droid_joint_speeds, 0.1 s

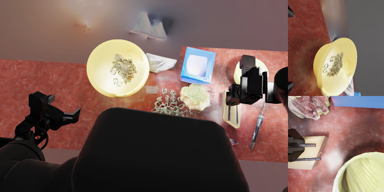R joints -31 -44 39 -80 -116 69 -63, 381 -288 45, 0 0 -100, 1 -100 0, 8. L joints 55 14 24 -133 14 22 -25, 246 322 117, 77 -24 -59, -28 -96 3, 107. Camera 69 9 900, 30 6 -95, 18 -98 0

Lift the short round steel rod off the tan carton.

[0.04, -0.16, -0.06, -0.30, -0.61, -0.03, -0.54, 1.00, 0.07, 0.01, 0.19, -0.19, 0.35, 0.25, -0.25, 0.24]
